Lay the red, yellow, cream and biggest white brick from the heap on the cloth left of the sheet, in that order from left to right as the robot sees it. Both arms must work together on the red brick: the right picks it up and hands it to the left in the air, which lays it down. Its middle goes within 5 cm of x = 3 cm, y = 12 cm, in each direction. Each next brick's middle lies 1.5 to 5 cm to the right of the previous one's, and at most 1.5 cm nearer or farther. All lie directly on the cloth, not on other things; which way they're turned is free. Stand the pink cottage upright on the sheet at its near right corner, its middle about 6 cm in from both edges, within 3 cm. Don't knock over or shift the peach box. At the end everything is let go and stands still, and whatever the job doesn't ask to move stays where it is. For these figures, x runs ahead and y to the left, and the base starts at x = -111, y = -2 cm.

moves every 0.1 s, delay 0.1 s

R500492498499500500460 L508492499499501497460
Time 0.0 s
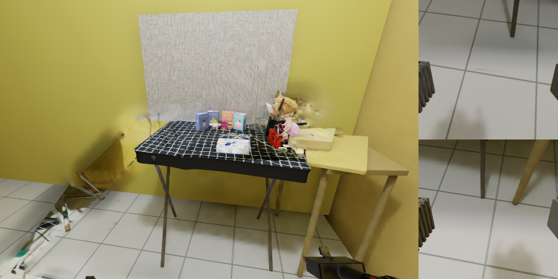C522 R599677382500566575600500500070e604640256 L400691366500567574600500500070e396643240 E500523

R496480498498500500460 L513483497498502495460
R496470494496500500470 L523472495497503491465
R496461492496500499482 L532464493495504488477
R496459493496500499494 L534462493495505488490
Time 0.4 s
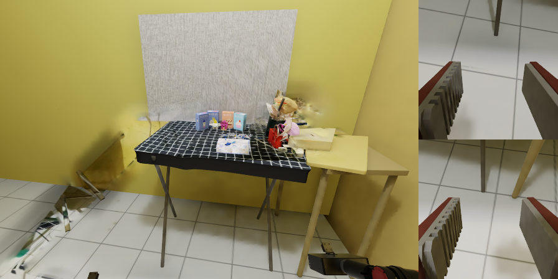C522 R599669378500571571600500499034e604639259 L409683364510570571599489497032e394643241 E500523

R496460493495500500500 L534462494496505488500
R497459492495500500500 L534461494496505487500
R497459492495500500500 L534461494495505487500
R497459492495500500500 L534461494495505488500
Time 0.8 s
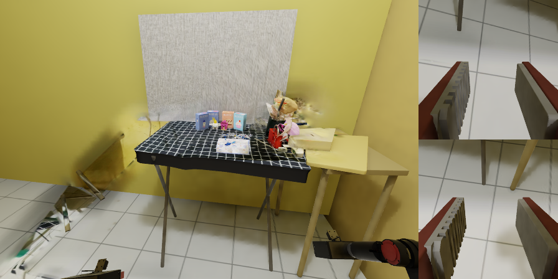C522 R598653374500577564600501499031e604635269 L425666361529571564595470491027e394642249 E500523

R497458492495500500500 L534460494496505488500
R497458492496501500500 L534460494496505488500
R497459492496501499500 L535460494496505488500
R497459492495500499500 L535460495496505487500
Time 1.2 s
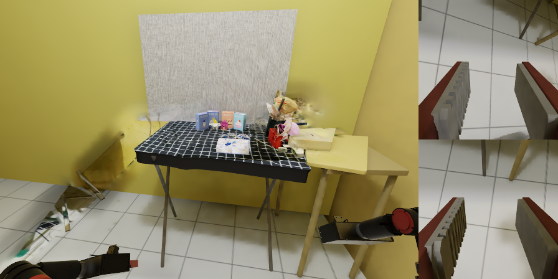C522 R598636369501582557600501497031e604628282 L440649358546569556587452487027e397640261 E500523

R498458492495500500500 L535460495496505487500
R498459492496500500500 L535460494496505488500
R498459492496500499500 L535460493496505488500
R498459492495501499500 L535460493496505487500
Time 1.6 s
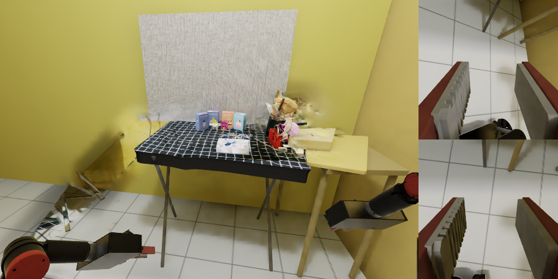C522 R598620365500587549600502496031e604616296 L457632355563562547575435486027e404637272 E500523

R498459491495501500500 L534460494496505487500
R498459491495500500500 L534460494496505488500
R498459491496500499500 L535460494496505488500
R498459491496501499500 L535459493496505487500
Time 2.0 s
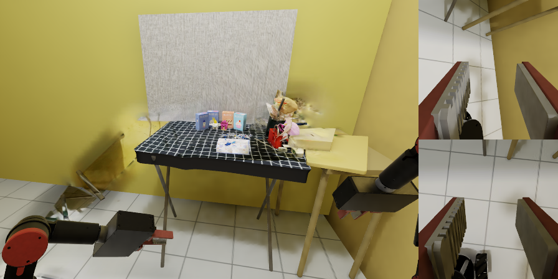C522 R597603360500591541600502494031e603601307 L473614352577551539559421486027e413631280 E500523

R499462491 L535459493496505487500
R496476495497501501500 L519476496497503493500
R497476494e476474501 L519476496497503493500
R499478496497500499500e479474501 L514482497498502494500
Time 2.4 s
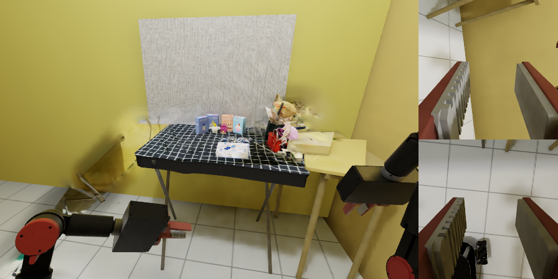C523 R598598357500593536600501495031e595595311 L486607349586540532546412488027e422630279 E500523

R497476495499501500500 L519475496498503493500
R498478496498500499500 L514481497498502495500
R499476494498501499500 L518476496498503493500
R499478496497501500500 L514482496497502494500
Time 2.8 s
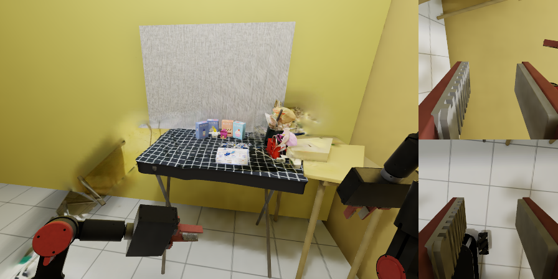C523 R600601351500595531600502493031e594596308 L497609345590533527537408489027e429632274 E500523

R499475495498500500500 L519475496497503492500
R499478497498500499500 L514481497498502494500
R499475495 L519475496498502493500
R499478496497500499500 L514482497498502494500
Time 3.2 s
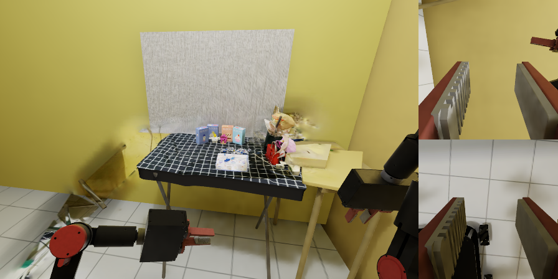C523 R597600352500596527600502492031e590594312 L501608347594525522527404491027e429631275 E500523

R500475495498501499500 L518476496497503493500
R499478496498500499500 L513482498497502495500
R499476494498500500500 L518475496498503492500
R499478496497500500500 L514481497498502494500
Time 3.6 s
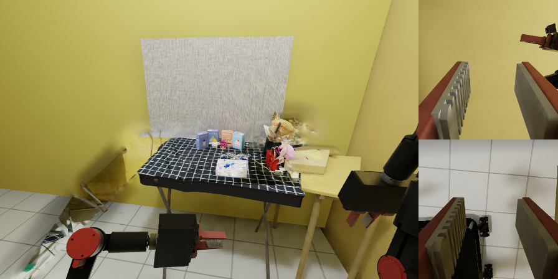C523 R600603346500597523600502492031e594596308 L512611341597517518518402494027e436633267 E500523

R499475495 L519475496497502493500
R499478497498500499500 L514481498498502494500
R499476495 L518475497498503492500
R500478496497500499500e488475500 L513481498497501494500
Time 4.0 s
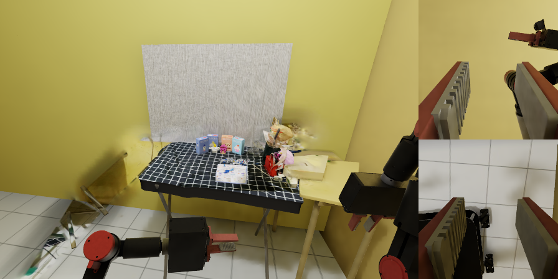C523 R599606347500598518600501492031e593598312 L519613343599507514508400497027e438634268 E500523

R498476495498502500500 L518475496497502493500e499477499
R499478497498501499500 L514481498498502494500e494480501
R498488500 L502493500
R499495501 L497499501
